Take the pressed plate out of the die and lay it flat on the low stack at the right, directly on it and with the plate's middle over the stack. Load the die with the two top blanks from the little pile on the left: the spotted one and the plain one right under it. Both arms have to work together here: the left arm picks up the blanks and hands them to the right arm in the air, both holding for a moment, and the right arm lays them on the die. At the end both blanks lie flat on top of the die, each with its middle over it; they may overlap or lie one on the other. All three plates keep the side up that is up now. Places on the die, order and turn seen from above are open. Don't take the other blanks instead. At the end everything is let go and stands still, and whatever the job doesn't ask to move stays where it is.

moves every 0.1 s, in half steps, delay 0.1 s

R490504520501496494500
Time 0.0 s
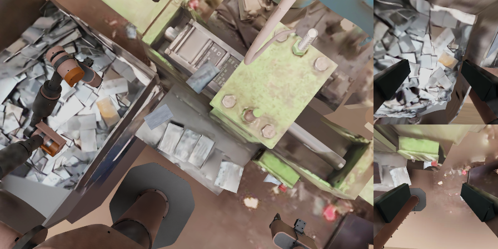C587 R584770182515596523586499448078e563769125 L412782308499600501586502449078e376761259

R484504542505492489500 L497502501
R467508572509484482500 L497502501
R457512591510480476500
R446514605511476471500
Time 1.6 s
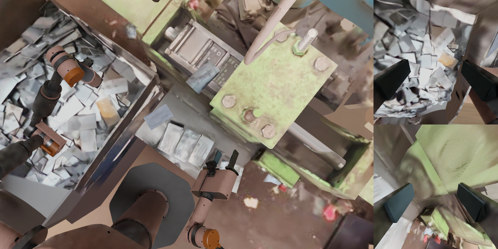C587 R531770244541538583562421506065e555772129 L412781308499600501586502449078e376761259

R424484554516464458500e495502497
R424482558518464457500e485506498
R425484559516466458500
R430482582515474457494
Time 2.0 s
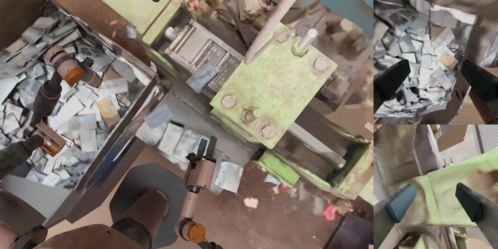C587 R514767256525517595532406509062e554771133 L412781308499600501586502449078e376761259

R440478604516480456494e464492558
R461478608512492462500e437498555
R486484602508506476500
R496486578505508484500
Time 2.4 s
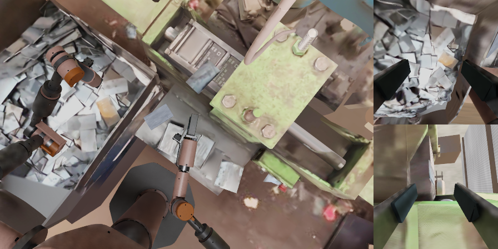C587 R506764277522503598505400502056e547770143 L412781308499600501586502449078e376761259

R500486557504506490500e442500525
R501490529e457506501
R504498509
R503498502
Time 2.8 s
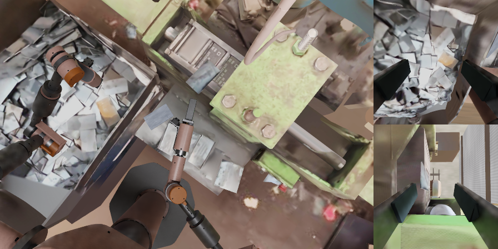C587 R505762284524501597500400501056e540769148 L412781308499600501586502449078e376761259

hold
R502498501
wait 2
R507516516500502500483
R511534528500502500483
R516538543499500497483e470498510
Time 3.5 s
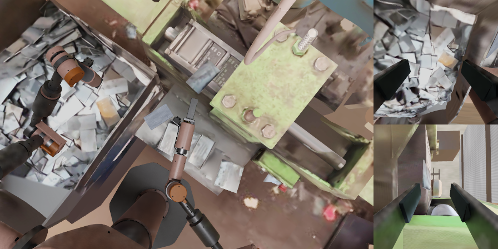C587 R507765287525501597501400500041e538769149 L412781308499600501586502449078e376761259

R516530554499500497487e463494517
R516518550
R510504544
R506496525
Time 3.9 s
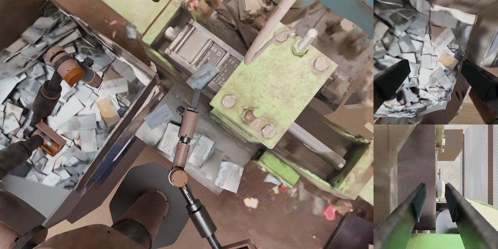C587 R510770297525501597500400501028e534767153 L412781308499600501586502449078e376761259

R500496507
R500500500500500500471e492502495
R500500500500500500471
R500502500500500500491
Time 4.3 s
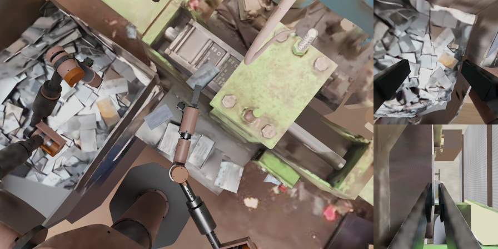C587 R510769298525501597500400501002e533766155 L412781308499600501586502449078e376761259

hold
hold
hold
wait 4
R493486484500498500498
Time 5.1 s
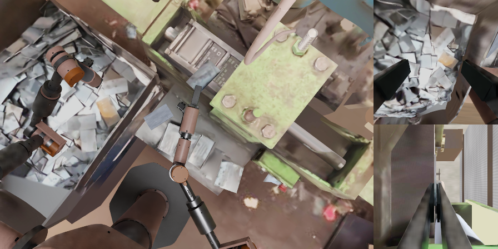C587 R510770298525501597499400501002e534767153 L412781308499600501586502449078e376761259

R487472468501494503498
R474476439501490503498
R468486414500488500498
R462498394501490503498e507536405
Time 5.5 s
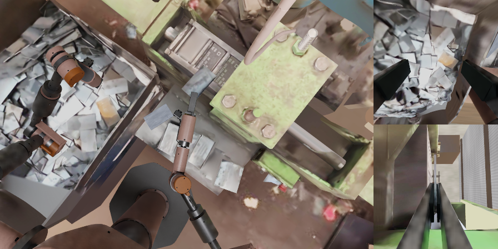C587 R504764287518500598500400500002e536771144 L412781308499600501586502449078e376761259

R460502383501492503498e496536394
R470510378499494502498
R478514376499494502498
R505526378
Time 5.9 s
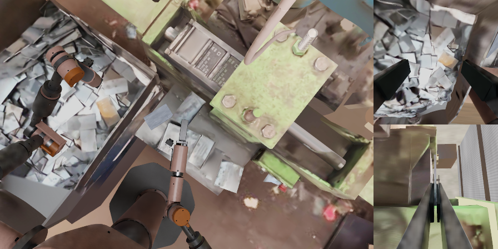C587 R498765262514500599501400500002e537776122 L412781308499600501586502449078e376761259

R526534382498502499498e498508362
R547542390498506499498e495500360
R561548394497508501498
R568548399497508498498
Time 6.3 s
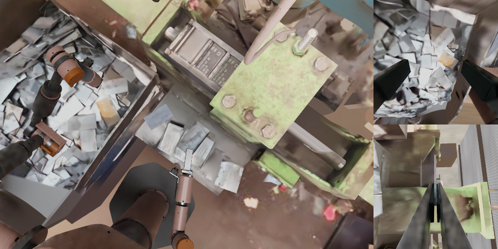C587 R506773239516501599502400500002e540777097 L412781308499600501586502449078e376761259

R567548400498508499498
R567548400499508497498e522468393
R565548399498508496498e520462397
R567548400497508498498
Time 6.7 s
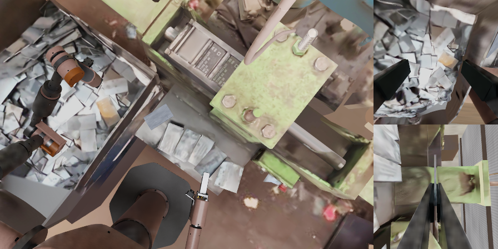C587 R520782218522501598502400501002e547771077 L412781308499600501586502449078e376761259

R567546400497508498498
R562564411498508496498
R556580422498506496498e511470452
R539602460498504496498e487496487
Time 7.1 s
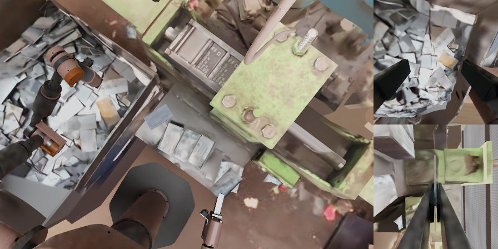C587 R533795200527502596503400501002e553765066 L412781308499600501586502449078e376761259

R520618494
R510610511
R504594517
R503570514e461522528
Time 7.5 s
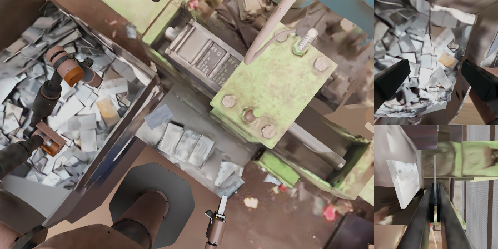C587 R537818200529503596502400502002e549767069 L412781308499600501586502449078e376761259

R501550510e457516513
R502526504
R502508501
hold
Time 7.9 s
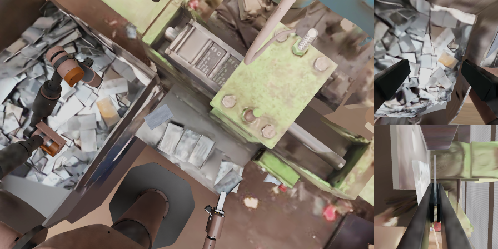C587 R537824201528502596501400502002e545770073 L412781308499600501586502449078e376761259

hold
R500502500
hold
R500504500e476500490
R499506497e470500488
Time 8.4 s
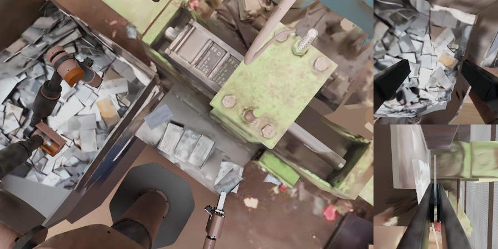C587 R537824201528502596501400501002e544770073 L412781308499600501586502449078e376761259

R501504498
R501504498
R500506500
R500506500e482500496
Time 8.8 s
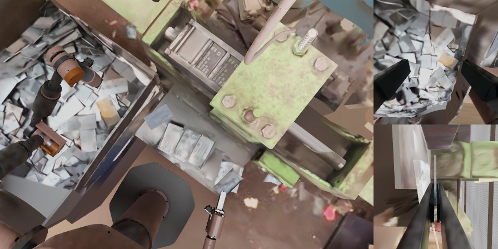C587 R537825201529502596501400502002e540770072 L412781308499600501586502449078e376761259

R500504500e478500493
R501506498
R500506500
R500506500
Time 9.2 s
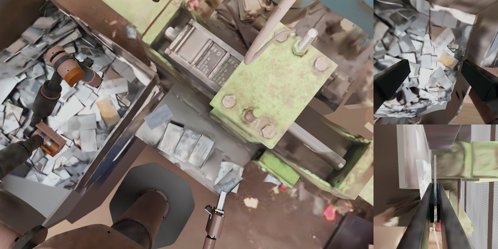C587 R537826201529502596501400502002e538770071 L412781308499600501586502449078e376761259

R498504499
R498504499e485500498
R500506500e485500498
R502506501
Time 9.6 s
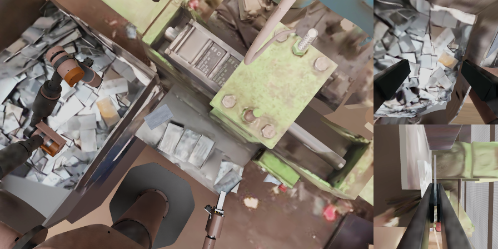C587 R537826201528502596501400501002e537771071 L412781308499600501586502449078e376761259

R500504500
R500506500
R500506500
R498506499
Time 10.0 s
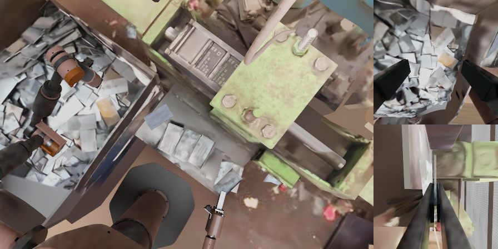C587 R537827201529502596501400501002e536771072 L412781308499600501586502449078e376761259

R498506499
R500506500
R500506500
R500508500e488500500
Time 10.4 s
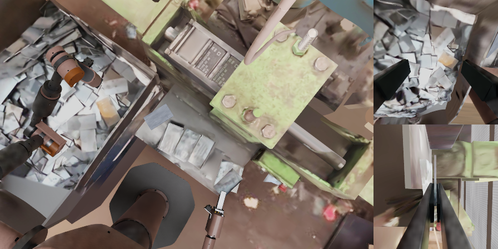C587 R537827201529501596501400501002e536771072 L412781308499600501586502449078e376761259

R500508500e487500499
R500506500
R498508499
R498510499
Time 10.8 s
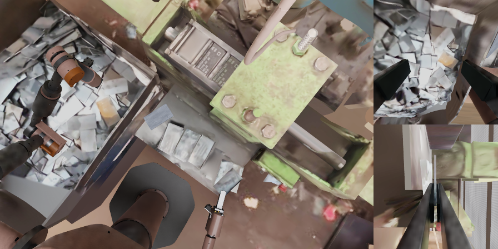C587 R537827201529500596500400500002e534771073 L412781308499600501586502449078e376761259

R501510498
R500500500
R500500500500500500498
hold
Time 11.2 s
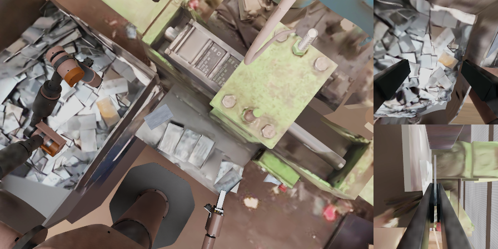C587 R537827202529500596500400500002e534771073 L412781308499600501586502449078e376761259

hold
R500504500
R500504500
R500502500500500500514
R500500500500500500510
